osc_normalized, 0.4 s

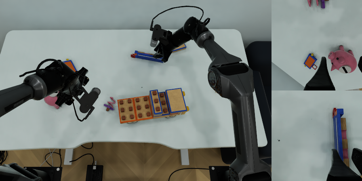R 522 -93 75, 10 50 -86, 98 -19 0, 28. L 295 208 171, 22 7 -97, -82 55 -15, 58. Camera -3 6 854, 40 -1 -92, 0 -100 1

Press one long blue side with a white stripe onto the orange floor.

[0.003, 0.061, -0.088, 0.009, 0.003, -0.001, 0.44, 0.000, 0.000, 0.000, 0.000, 0.000, 0.000, -0.17]
